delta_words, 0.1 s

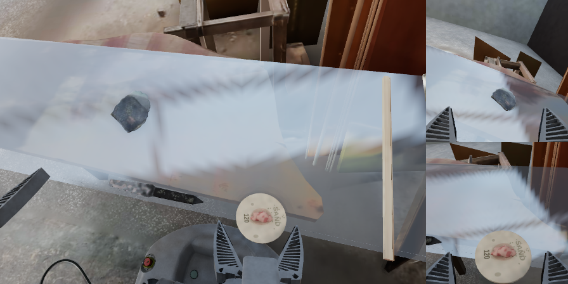R 17 506 90, 6 63 77, 100 0 -9, 119. L -364 383 156, 20 37 90, 95 -32 -8, 119. Camera 544, -10 88 47, 99 12 0

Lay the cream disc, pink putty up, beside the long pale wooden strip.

R right 2 away 2 tipaway 0 close 10
